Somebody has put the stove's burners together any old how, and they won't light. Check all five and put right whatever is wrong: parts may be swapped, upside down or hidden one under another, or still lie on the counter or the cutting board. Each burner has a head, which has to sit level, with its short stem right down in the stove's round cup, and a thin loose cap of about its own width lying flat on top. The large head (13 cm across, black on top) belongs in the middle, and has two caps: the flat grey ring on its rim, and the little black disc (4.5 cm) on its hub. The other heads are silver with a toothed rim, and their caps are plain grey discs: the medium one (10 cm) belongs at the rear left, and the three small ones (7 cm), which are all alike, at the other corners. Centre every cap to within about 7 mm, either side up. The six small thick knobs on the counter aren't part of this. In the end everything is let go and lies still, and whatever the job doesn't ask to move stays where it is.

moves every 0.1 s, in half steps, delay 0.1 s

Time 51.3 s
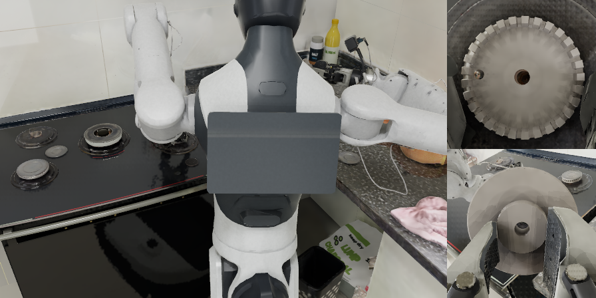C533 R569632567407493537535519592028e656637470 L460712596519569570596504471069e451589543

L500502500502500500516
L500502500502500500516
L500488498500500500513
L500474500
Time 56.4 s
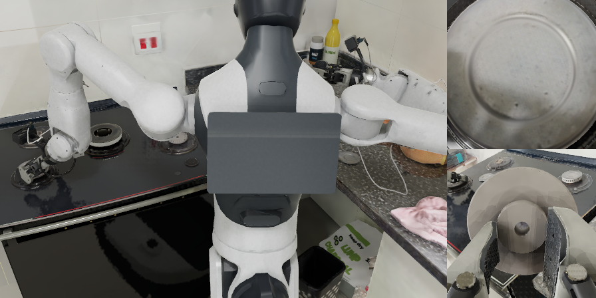C533 R569632567407493537535519592028e656637470 L346711546431564533545503589113e408594512

L498502498500500500460
L498502498500500500460
L498502498500500500460
L500502498500500500460
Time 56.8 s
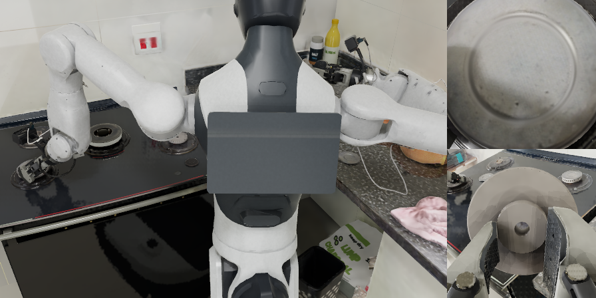C533 R569632567407493537535519592028e656637470 L346712546431564533546503589095e408594512

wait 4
L500498498
L500494500
L500488500
L499482504
L499474506
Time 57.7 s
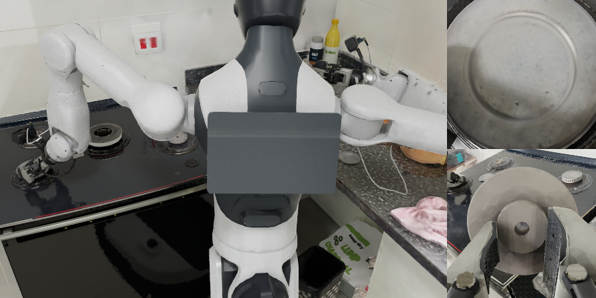C533 R569632567407493537535519592028e656637470 L346711545431565533546503589095e408593512

L499470506
L497458506
L497448504
L497444506
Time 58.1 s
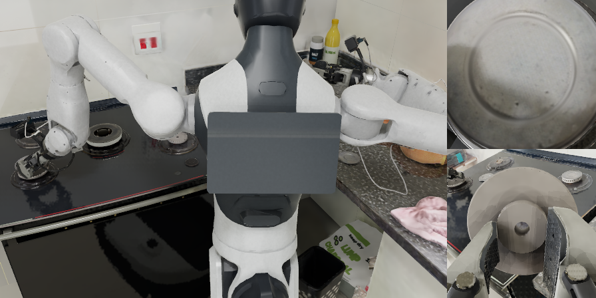C533 R569632567407493537535519592028e656637470 L346705545431565533546503589095e411588512

L497444506
L497464506
L497484504
L500494502
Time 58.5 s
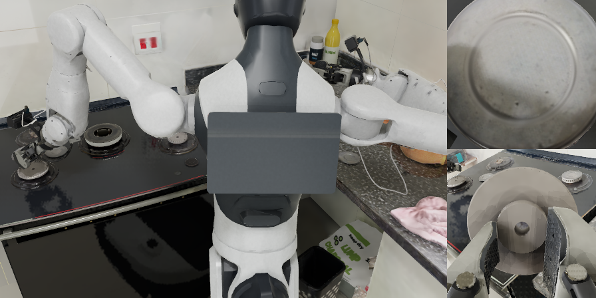C533 R569632567407493537535519592028e656637470 L346697546431565533546503589095e415582511

L497494504
L497494504
L497494504
L497494504
L498496502
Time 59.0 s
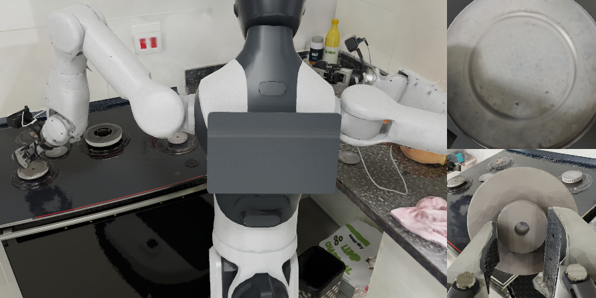C533 R569632567407493537535519592028e656637470 L346697546431564533546503589095e415582511

hold
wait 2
L512494524500508502490e507498507
L551484584499532508490e524494528
L615482656498562512490e545492554
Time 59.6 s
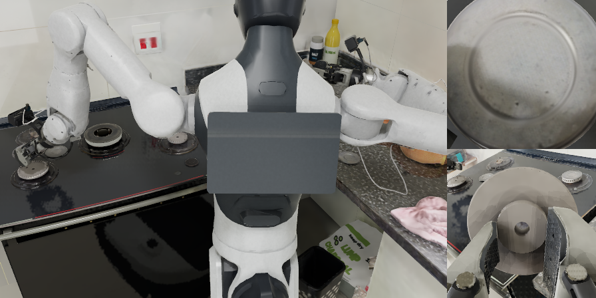C533 R569632567407493537535519592028e656637470 L348695550432563537551504586095e417581513

L691492699496586511490e566494574
L770514702495602507490e583502585
L682520610496562501490e552504553
L714538575494566497490e556512552
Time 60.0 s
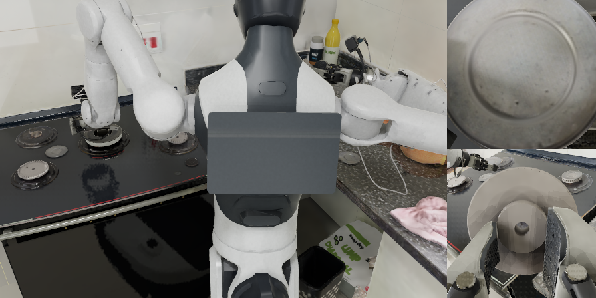C533 R569632567407493537535519592028e656637470 L386693587459559569589511544094e430580526

L803554568492592497490e580522568
L725542538493564493490e557516546
L696544495491552490490e549520537
L719542478494560489490e554524538
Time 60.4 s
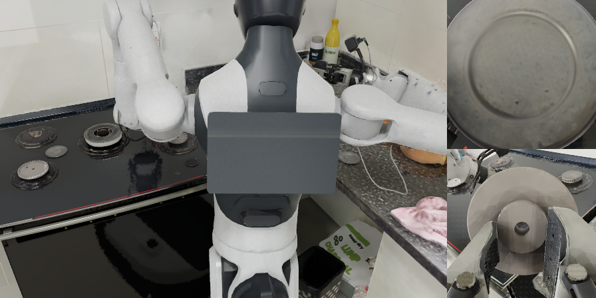C533 R569632567407493537535519592028e656637470 L437702599501562578599509492094e443583537

L686536471492548488490e546520530
L570520480495518495490e516510513
L515506492
L503502496
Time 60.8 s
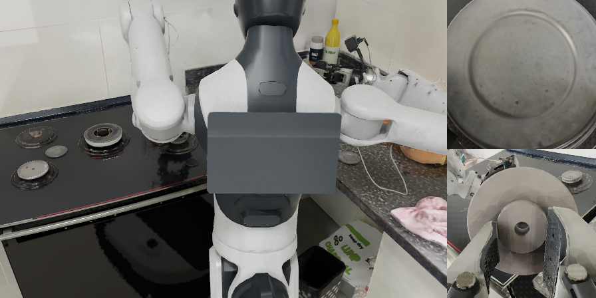C533 R569632567407493537535519592028e656637470 L460706595521564574596503471094e448586541

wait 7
L498504500
L496508501
L496508501
L498508502
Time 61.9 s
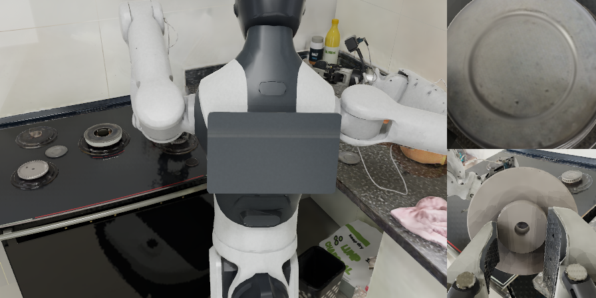C533 R569632567407493537535519592028e656637470 L460707595521564574595503470094e448587541

L498508500
L498508500
L498508502
L498510502
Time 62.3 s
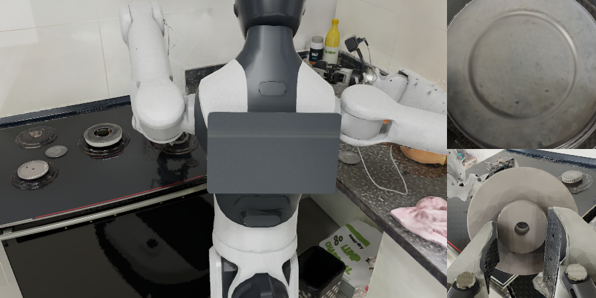C533 R569632567407493537535519592028e656637470 L459709594521564574595503471094e448588542

L500510502
L500508502
L500506502
L500506502
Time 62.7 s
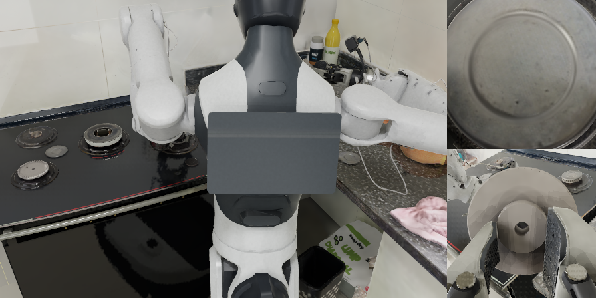C533 R569632567407493537535519592028e656637470 L459710595521564574595503470094e448590543

L500506502
L500506502
L500508502
L498508502
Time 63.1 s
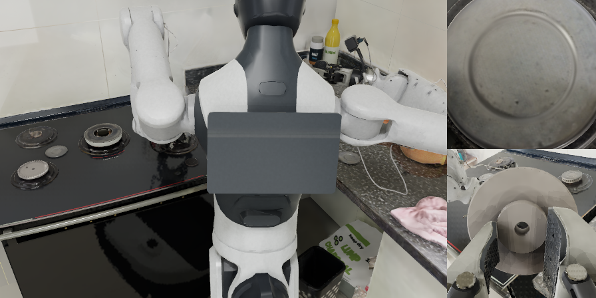C533 R569632567407493537535519592028e656637470 L460711595521564574595503470094e448591543

L498504502
hold
L500500500
hold
hold
